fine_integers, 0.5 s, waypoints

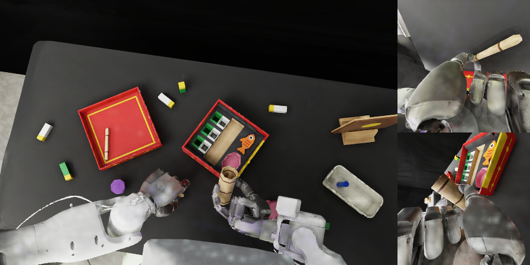R 309 -19 151, 81 55 -20, 49 -82 -29, 37, tips -51 -72 197, -49 -119 198, -26 -77 96, -8 -80 90, 10 -87 79. L 261 98 23, -4 -26 -97, 99 -14 0, 8, tips -42 87 188, -42 103 190, -25 79 99, -6 81 93, 14 87 84. Camera 257 46 1030, 19 3 -98, 18 -98 0
30876,-1910,15077,-20608,-3104,-15297,3658,-5088,-7215,19691,-4875,-11947,19770,-2645,-7708,9564,-838,-8025,9016,980,-8656,7912,26072,9831,2332,22251,19425,-2963,807,-4159,8727,18838,-4180,10260,18950,-2467,7923,9858,-553,8108,9315,1381,8682,8357

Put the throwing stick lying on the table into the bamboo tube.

30868,-1901,15084,-20601,-3117,-15287,0,-5090,-7196,19698,-4871,-11941,19768,-2647,-7710,9561,-832,-8015,9027,979,-8656,7912,31971,8921,12050,22279,17189,-5887,0,-4192,8671,18873,-4186,10276,18958,-2468,7923,9858,-554,8109,9313,1380,8682,8356
